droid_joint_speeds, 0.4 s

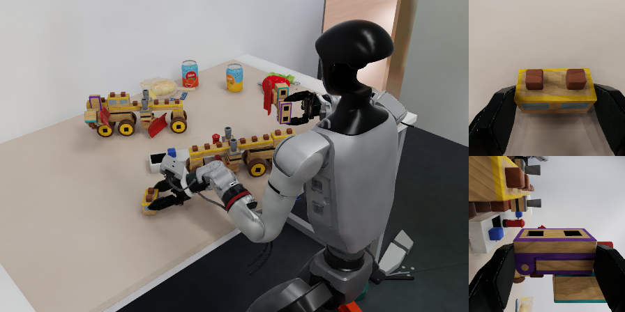R joints -42 -56 14 40 -73 -88 -37, 297 -127 141, 28 96 1, 0 -1 100, 63. L joints -19 15 5 -12 -39 36 64, 330 293 30, 58 70 -42, 77 -64 0, 63. Camera -525 738 754, 65 -54 -54, -64 -77 -1

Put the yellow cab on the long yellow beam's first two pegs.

[0.00, 0.00, 0.00, 0.00, 0.00, 0.00, 0.00, 0.40, -0.17, 0.06, 0.16, -0.66, -0.33, 0.45, 0.26, 0.40]
